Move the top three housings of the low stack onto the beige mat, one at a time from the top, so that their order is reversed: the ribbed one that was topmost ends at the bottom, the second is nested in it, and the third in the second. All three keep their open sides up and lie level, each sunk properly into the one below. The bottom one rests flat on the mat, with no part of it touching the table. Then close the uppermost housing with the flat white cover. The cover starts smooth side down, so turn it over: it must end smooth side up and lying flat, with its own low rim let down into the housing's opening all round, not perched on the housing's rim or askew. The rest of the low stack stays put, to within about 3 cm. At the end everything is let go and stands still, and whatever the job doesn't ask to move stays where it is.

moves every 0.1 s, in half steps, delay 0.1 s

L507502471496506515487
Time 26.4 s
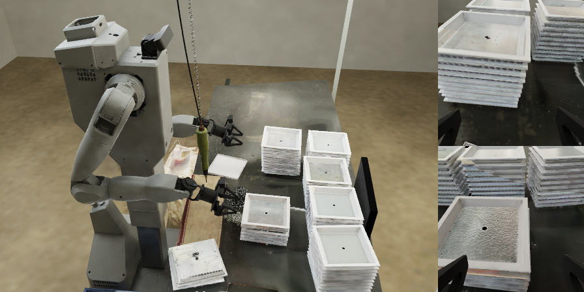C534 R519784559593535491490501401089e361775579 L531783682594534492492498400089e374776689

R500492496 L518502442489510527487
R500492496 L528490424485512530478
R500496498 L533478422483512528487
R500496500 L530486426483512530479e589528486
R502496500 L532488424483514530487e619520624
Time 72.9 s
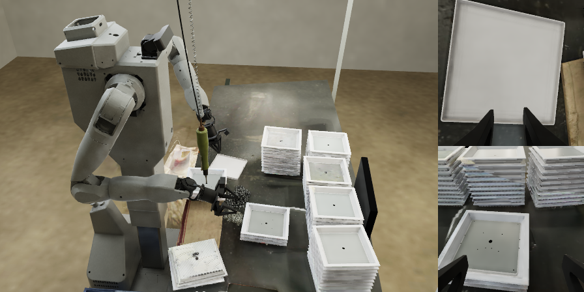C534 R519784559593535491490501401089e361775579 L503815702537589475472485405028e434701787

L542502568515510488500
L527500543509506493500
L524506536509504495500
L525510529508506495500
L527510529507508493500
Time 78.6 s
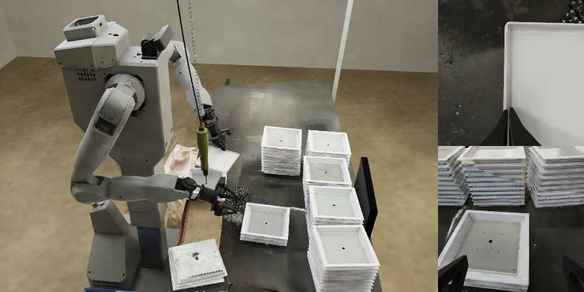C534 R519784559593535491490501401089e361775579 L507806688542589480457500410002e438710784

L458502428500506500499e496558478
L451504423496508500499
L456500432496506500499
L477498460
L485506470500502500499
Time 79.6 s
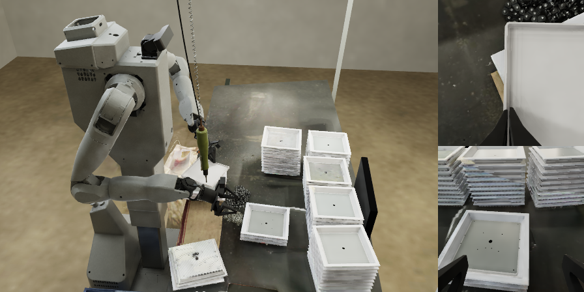C534 R519784559593535491490501401089e361775579 L495810666540588477451499413002e438728776

L502510502
L502514502e487512495
L500514500e487514495
L498514496
L498508496
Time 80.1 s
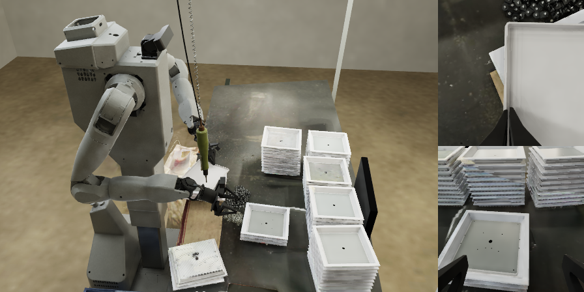C534 R519784559593535491490501401089e361775579 L494814667540589477451500413002e436731775

L504502500500500500525
L504498500500500500525
L504496500498500500519
L502496502
L502496504
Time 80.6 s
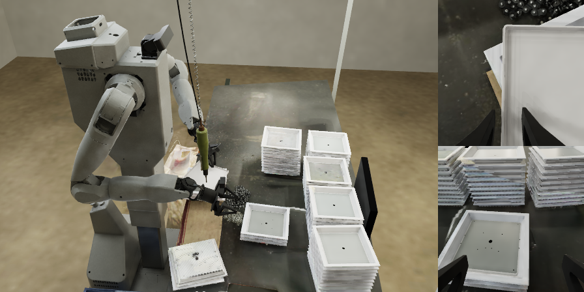C534 R519784559593535491490501401089e361775579 L494814666540589477451499413025e436731775

hold
hold
hold
hold
hold
hold
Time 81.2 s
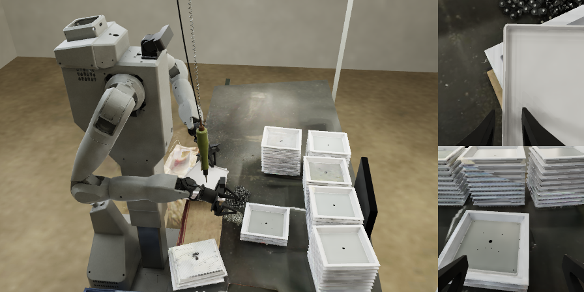C534 R519784559593535491490501401089e361775579 L494814667540589477451500413025e436728776

hold
L493474513492498503500
L487448530483498506500
L482458540473496509500
L479488543469494514500
L476512539470492515500
L476516535470492515500
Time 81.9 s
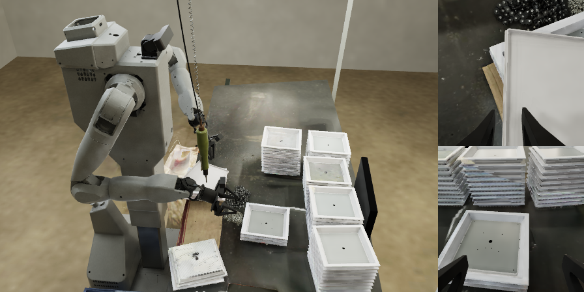C534 R519784559593535491490501401089e361775579 L491807671535584458453477415025e433715783

L477512529468492516506
L477512529466494516506
L479514532468494516506
L478516533470492515500
L475516529468492516505
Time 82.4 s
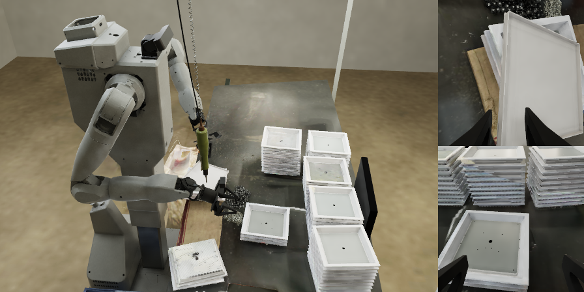C534 R519784559593535491490501401089e361775579 L486808675527570434462445426031e430705787

L475516525466492516500
L477516527468492516505
L479514527468494516500
L477514527468494516500
L479518527468492516500
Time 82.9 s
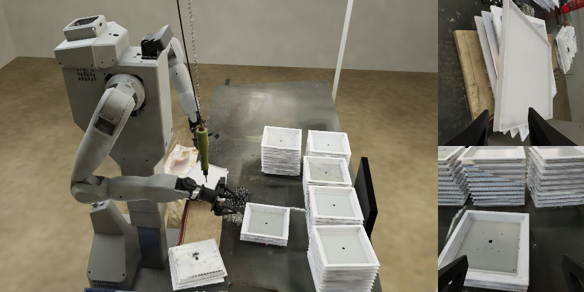C534 R519784559593535491490501401089e361775579 L481810680522549416475420446037e428703787

L476516523466492516500
L474516517464494516500
L476516517466494516500
L476516517466494516500
L476516515466494516500
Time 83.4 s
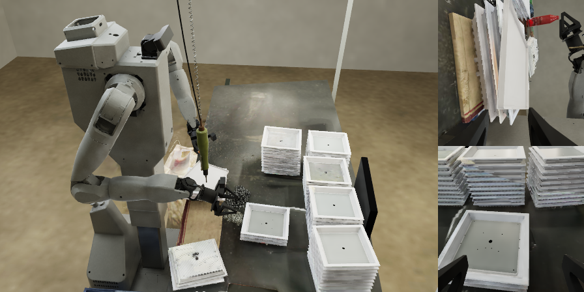C534 R519784559593535491490501401089e361775579 L477811685522524405488404473037e426708786

L477518513468494516500e476550485
L483514506479496510500e479538488
L485514496485496508500
L485516490489496509500
L494514483491498507500
